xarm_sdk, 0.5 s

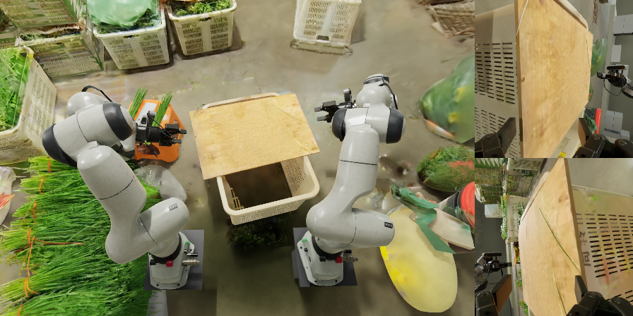R 635 -381 69, 12 90 -42, -4 -41 -91, 76. L 506 285 84, 17 -88 -44, 12 -43 90, 76. Camera -197 45 1205, 46 -1 -89, -2 -100 0
right.set_servo_cartesian([634.8, -381.1, 69.0, -114.6, -0.6, -7.0])
right.set_gripper_position(735)
left.set_servo_cartesian([505.7, 284.5, 83.9, 116.2, 2.0, 11.8])
left.set_gripper_position(731)

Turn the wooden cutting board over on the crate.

right.set_servo_cartesian([634.0, -380.9, 65.7, -114.3, 0.2, -7.2])
left.set_servo_cartesian([509.8, 269.7, 68.7, 114.3, 0.0, 12.8])
